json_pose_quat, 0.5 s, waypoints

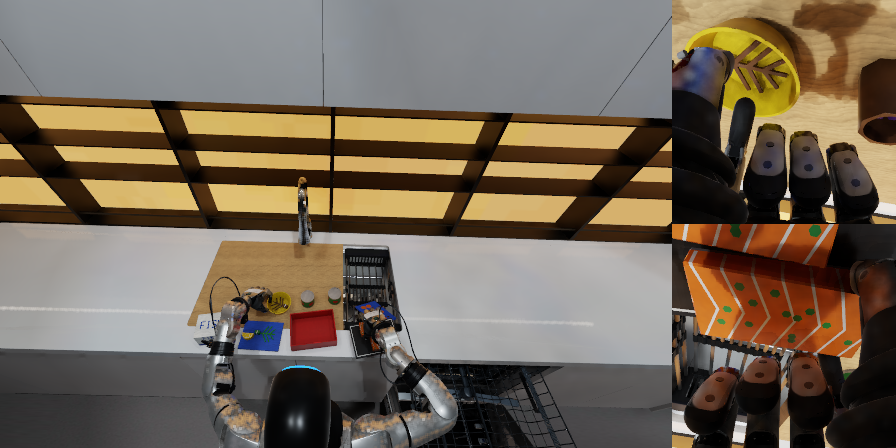R 320 -162 73, -4 18 -98, -99 -17 1, 43, tips -8 -67 143, -8 -126 145, 3 -82 91, 19 -84 92, 32 -91 85. L 394 181 74, -9 -45 -89, 100 -6 -7, 26, tips -3 83 138, -2 123 140, 6 89 85, 19 95 84, 32 100 78. Camera -66 -42 963, 71 -1 -71, 1 -100 3
{"right": {"position": [0.320, -0.162, 0.073], "rotation": [0.055, -0.762, 0.641, 0.074], "gripper": 0.043, "thumb": [-0.008, -0.067, 0.143], "index": [-0.008, -0.126, 0.145], "middle": [0.003, -0.082, 0.091], "ring": [0.019, -0.084, 0.092], "little": [0.032, -0.091, 0.085]}, "left": {"position": [0.394, 0.181, 0.074], "rotation": [0.132, 0.703, 0.672, -0.193], "gripper": 0.026, "thumb": [-0.003, 0.083, 0.138], "index": [-0.002, 0.123, 0.140], "middle": [0.006, 0.089, 0.085], "ring": [0.019, 0.095, 0.084], "little": [0.032, 0.100, 0.078]}}

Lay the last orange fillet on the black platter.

{"right": {"position": [0.320, -0.162, 0.072], "rotation": [0.054, -0.762, 0.642, 0.072], "gripper": 0.031, "thumb": [-0.009, -0.067, 0.143]}, "left": {"position": [0.352, 0.216, 0.067], "rotation": [0.116, 0.705, 0.684, -0.144], "gripper": 0.036, "thumb": [-0.003, 0.081, 0.138], "index": [-0.003, 0.125, 0.140]}}
